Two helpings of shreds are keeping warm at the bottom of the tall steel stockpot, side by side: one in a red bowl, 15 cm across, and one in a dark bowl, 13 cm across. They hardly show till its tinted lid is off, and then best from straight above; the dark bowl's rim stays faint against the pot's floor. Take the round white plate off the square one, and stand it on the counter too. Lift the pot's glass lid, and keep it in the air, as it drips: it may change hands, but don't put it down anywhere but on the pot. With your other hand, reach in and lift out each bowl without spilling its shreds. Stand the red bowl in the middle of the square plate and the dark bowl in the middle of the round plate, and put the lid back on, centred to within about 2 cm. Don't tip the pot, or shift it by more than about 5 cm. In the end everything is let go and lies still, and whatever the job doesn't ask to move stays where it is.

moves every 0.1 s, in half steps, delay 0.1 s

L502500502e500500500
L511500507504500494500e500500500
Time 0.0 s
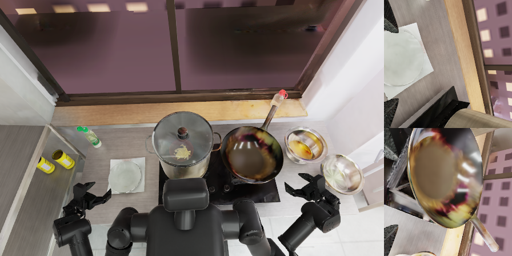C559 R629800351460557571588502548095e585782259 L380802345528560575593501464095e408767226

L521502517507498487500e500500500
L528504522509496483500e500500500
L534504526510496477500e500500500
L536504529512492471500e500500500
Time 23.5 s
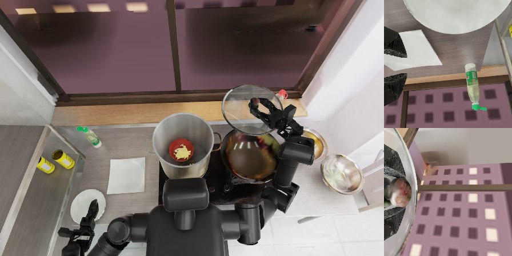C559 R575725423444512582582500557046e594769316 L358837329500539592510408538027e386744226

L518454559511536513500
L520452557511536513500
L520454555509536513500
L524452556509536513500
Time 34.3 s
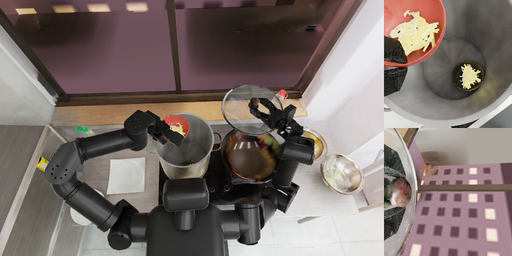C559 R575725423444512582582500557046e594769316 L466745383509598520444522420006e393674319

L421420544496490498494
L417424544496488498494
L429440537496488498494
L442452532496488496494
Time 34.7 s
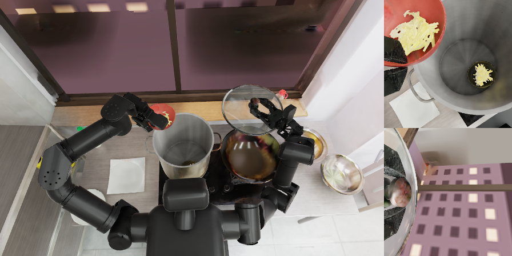C559 R575725423444512582582500557046e594769316 L450730390508598517449518416006e389675315

L469474518500494498494
L491492509e502492494
Le504492496
L500496502
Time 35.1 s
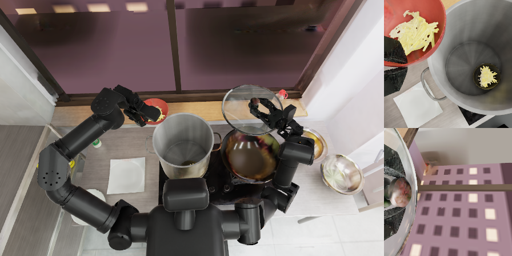C559 R575725423444512582582500557046e594769316 L444726393508598516452518414006e389675315

L500496502
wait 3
L495508510e498504502
L476536534504496498494e491518509
L446584562506490498494e477540516
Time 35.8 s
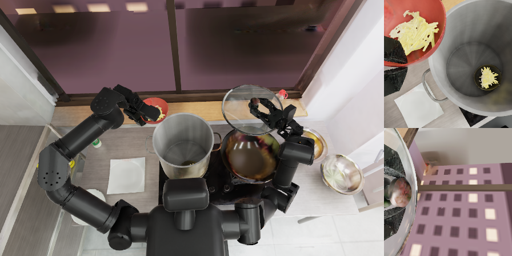C559 R575725423444512582582500557046e594769316 L443726396508598518452520414006e388676315

L418632580508488497494e465560521
L395676580508488499494e459576521
L374716563506490502494e455590515
L360750534502492504494e452600507
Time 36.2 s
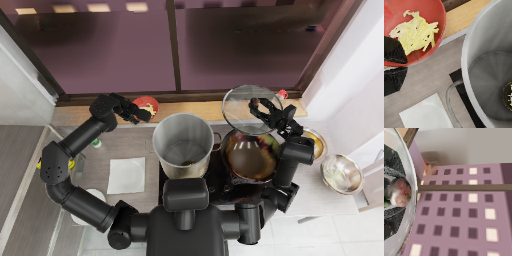C559 R575725423444512582582500557046e594769316 L426753413507596528458529414006e382687318

L355774490498494504494e454604495
L361786442494500504494e455604481
L420678442492500505494e475564486
L428672415490502503494e476558478
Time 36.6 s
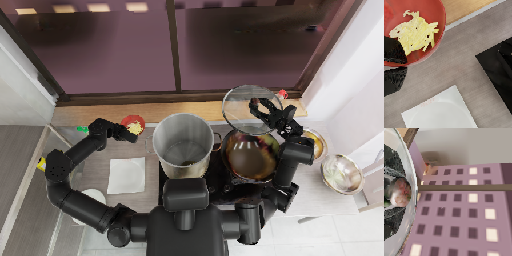C559 R575725423444512582582500557046e594769316 L399802412504595530458529414006e373706316

L422700389496510502494e473568466
L432662389486502501494e480552471
L453640375486506499494e484544469
L456642365494512498494e481546461
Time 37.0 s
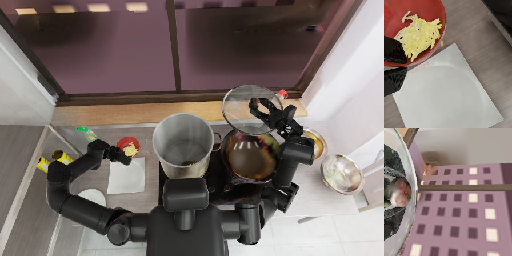C559 R575725423444512582582500557046e594769316 L387834395504596528453526415006e369717311

L449660315482508497494e481548453
L469612350486506495494e487534463
L483560409492504497494e492518476
L493526458e497508490
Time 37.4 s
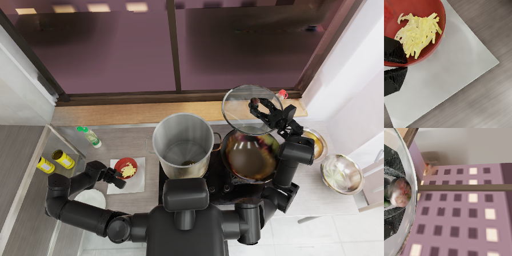C559 R575725423444512582582500557046e594769316 L380857370508597522449522417006e366724304

L499506490
hold
hold
hold
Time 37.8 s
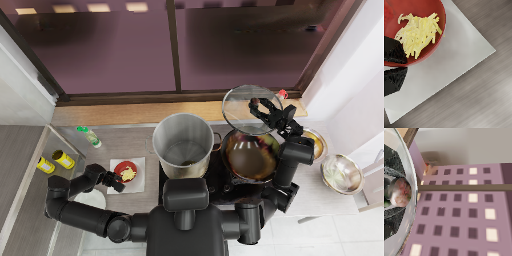C559 R575725423444512582582500557046e594769316 L379860364508598520448521417006e365725303

hold
L500506498
L498510498
L498510498
L498510498
L498510500
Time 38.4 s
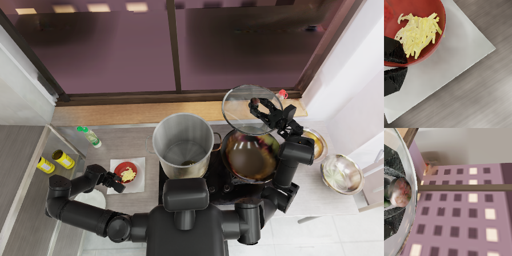C559 R575725423444512582582500557046e594769316 L379861364508598519448521417006e366726304

L498508500
L498506500
L498508500
L498508500
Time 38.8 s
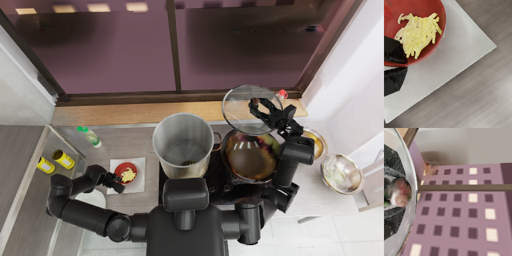C559 R575725423444512582582500557046e594769316 L378863364508598519448521417006e366726305

L498510500
L498510500
L498508500
L498508500
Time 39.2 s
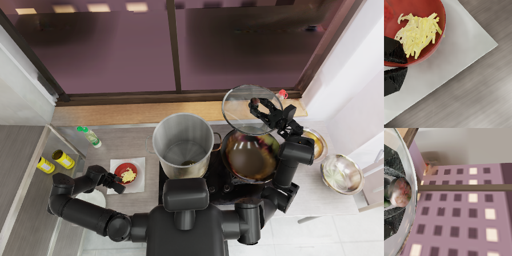C559 R575725423444512582582500557046e594769316 L378865363508598519448521417006e367727306

L498508500
L498506498
L498502498
hold
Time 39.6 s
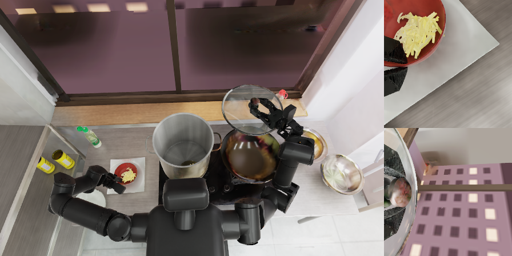C559 R575725423444512582582500557046e594769316 L378865364509598520448521417006e367728307

hold
L498502498500498502522
L498502498500498502522
L502476496500500498518
L500448494500500500508
L507414512498494502500
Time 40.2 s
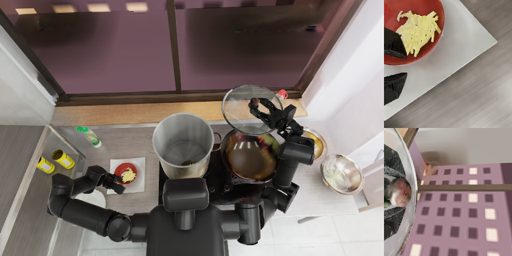C559 R575725423444512582582500557046e594769316 L377863362508598518448520417026e366727304

L522394526498490502500
L533380546500488502500
L536380548500486504500
L540378549500486504500
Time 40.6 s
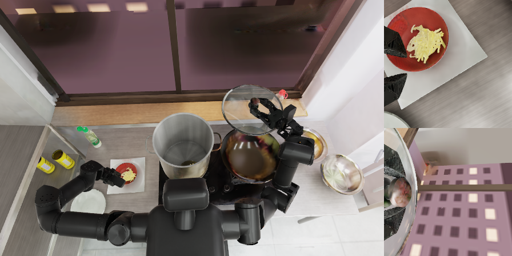C559 R575725423444512582582500557046e594769316 L380843364503599513454513412027e362724291

L543380543500486502500
L543382541500488502500
L543384537500488502500
L545386535500488502500
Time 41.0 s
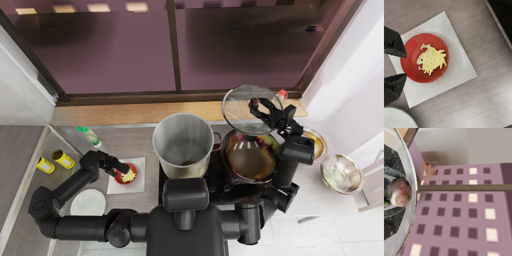C559 R575725423444512582582500557046e594769316 L387823369499600510462509408027e362723288

L549386535500488502500
L550388532502488502500
L552388530504488502500
L554390528504488502500
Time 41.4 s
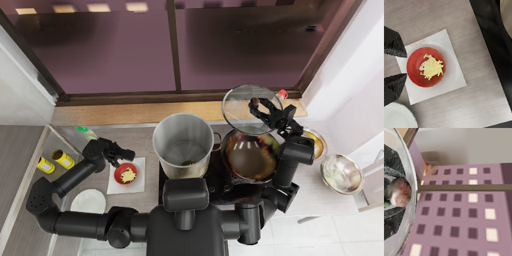C559 R575725423444512582582500557046e594769316 L397799375497600507472506404027e363715295

L556390528504490500500
L560392524506490498500
L562394524508488497500
L568396521510490497500
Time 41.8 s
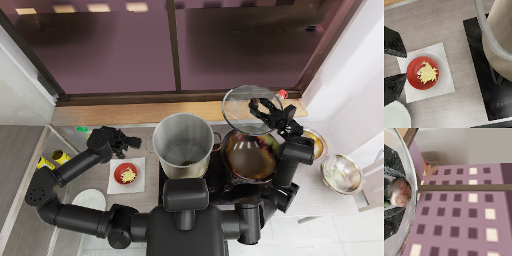C559 R575725423444512582582500557046e594769316 L409778379498600508482508402027e367705302

L570398519510490497500
L573402515512490495500
L577406514514490493500
L581410512518492493500
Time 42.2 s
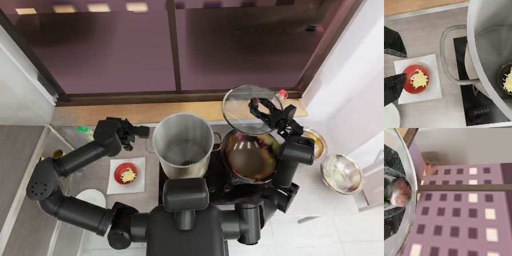C559 R575725423444512582582500557046e594769316 L421761382500599513489513401027e372695308

L585412512520492493500
L591416505519492491500
L592420503521492488500
L580438502519494489500
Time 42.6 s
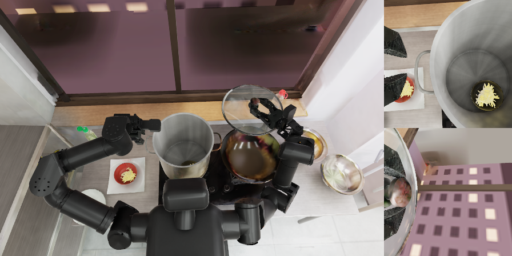C559 R575725423444512582582500557046e594769316 L439744383505597524497525403027e380685313

L566452501515496491500
L536476499508498495500
L512492499
hold
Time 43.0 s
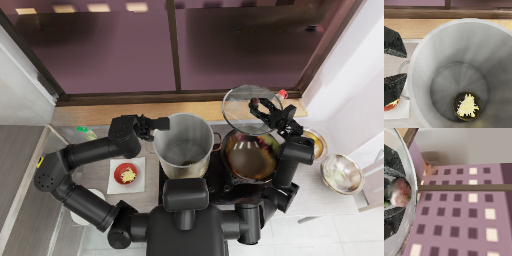C559 R575725423444512582583500557046e594769316 L452734384511593535502535406027e385681318

hold
hold
hold
hold
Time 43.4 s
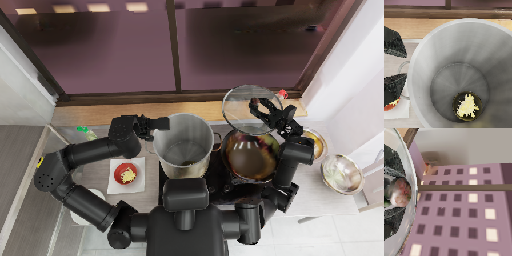C559 R575725423444512582583500557046e594769316 L452734384511593535503535406027e386681318

L504510502498500500500e504502506
L519540511490500499500e516504523
L539584519480500497500e534510548
L558626522472500496500e551520567
L571658517465496492500e564532580
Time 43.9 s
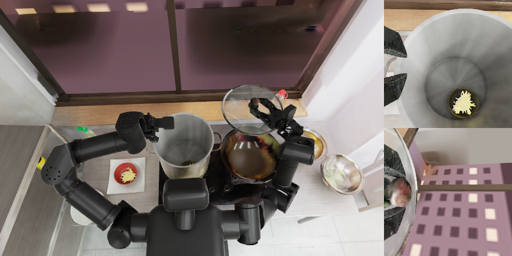C559 R575725423444512582583500557046e594769316 L458745386512596526503526404027e391683324

L579680510463492493500e574546587
L582692502465488492500e584562586
L581696490467484492500e586572578
L575688485474480496500e587578566
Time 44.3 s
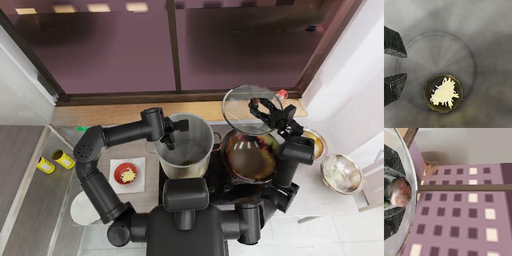C559 R575725423444512582583500557046e594769316 L476781388518598504510503401027e406692341

L567672481480480499500e582580552
L555646478484482499500e571572537
L539610481490484501500e552556524
L519568491494490502500e531536512
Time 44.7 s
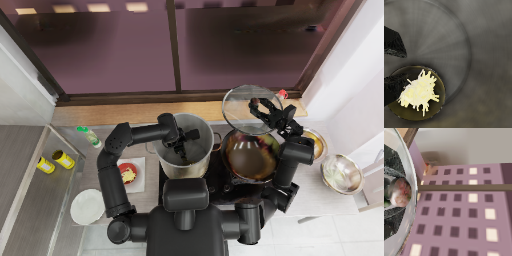C559 R575725423444512582583500557046e594769316 L489812385520598494524490403027e421706350

L510528495e512516505
L502506500
hold
hold
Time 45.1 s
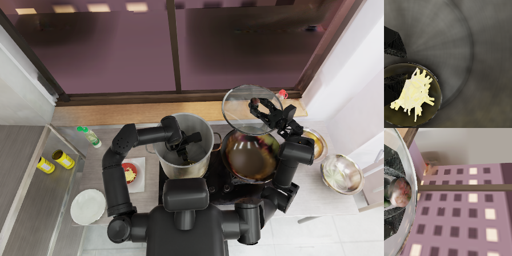C559 R575725423444512582583500557046e594769316 L491818383520598493527488404027e424710352

hold
L500506502
L500512502
L500516502
L500516500
L500514500e494520500
L498512500e492520501
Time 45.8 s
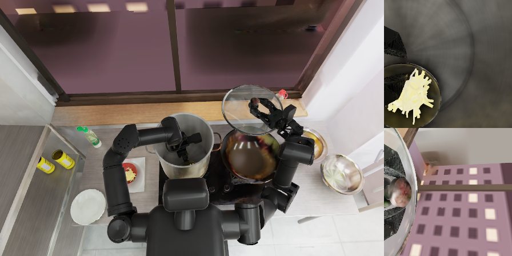C559 R575725423444512582583500557046e594769316 L491821383520598493527488404027e425712352

L500510500
L498510502
L498508502
L500510502
